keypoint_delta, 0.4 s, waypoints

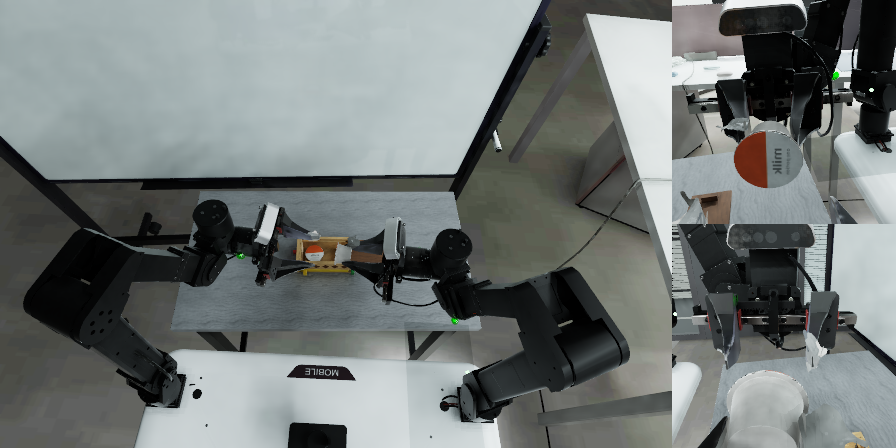R 37 649 317, -99 1 13, 13 2 99, 30. L -41 648 327, 99 0 -14, -14 -1 -99, 58. Camera 817, 1 86 51, 100 -1 0

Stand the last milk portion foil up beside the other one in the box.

R500499500500500507500499498 L514500499499500496500501504
